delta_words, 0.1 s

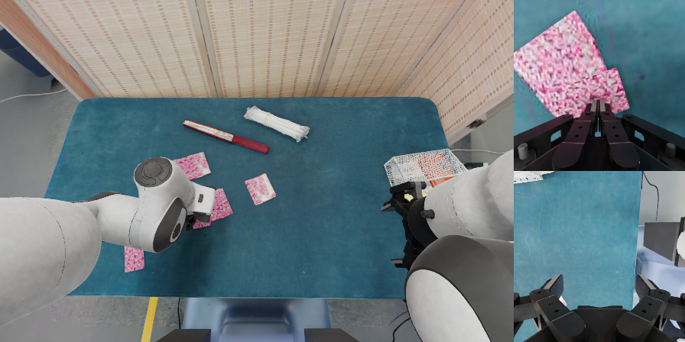R 239 446 64, -2 100 1, -1 1 -100, 85. L -199 737 168, 0 100 -2, -13 -2 -99, 2. Camera 763, -1 92 39, 100 1 0

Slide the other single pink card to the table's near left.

L right 3 down 5 near 24 tipaway 1 close 1
